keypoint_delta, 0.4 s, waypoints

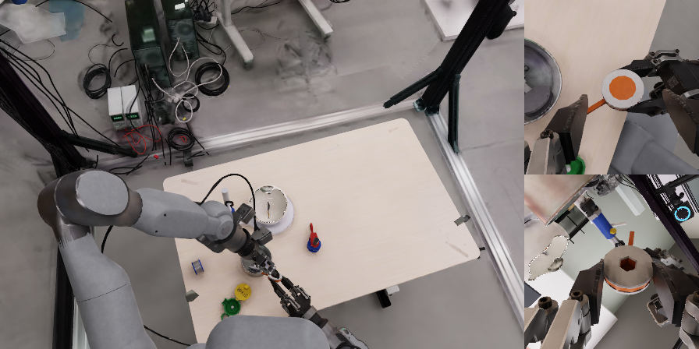R 68 1195 272, -67 -9 74, -53 -63 -56, 41. L 49 1163 288, 49 84 -23, 60 -51 -61, 61. Camera 1315, 2 89 46, 100 -2 0

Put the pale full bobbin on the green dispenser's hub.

R500500500478474476522527523 L511523491499502507502497499
